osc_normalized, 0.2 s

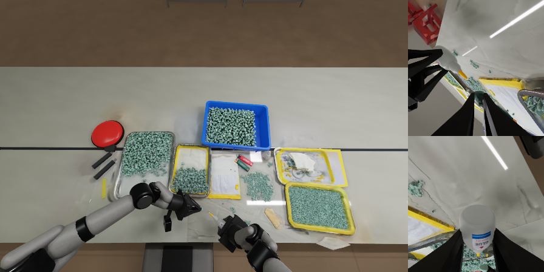R 310 -248 68, 26 34 -90, -78 62 1, 29. L 368 -150 87, -15 -77 -62, 64 41 -66, 9. Camera 338 -176 791, 45 0 -89, 1 -100 0

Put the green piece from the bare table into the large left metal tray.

[0.001, 0.023, -0.006, -0.012, -0.002, -0.032, 0.58, 0.012, 0.074, -0.004, 0.040, -0.018, -0.003, 0.87]
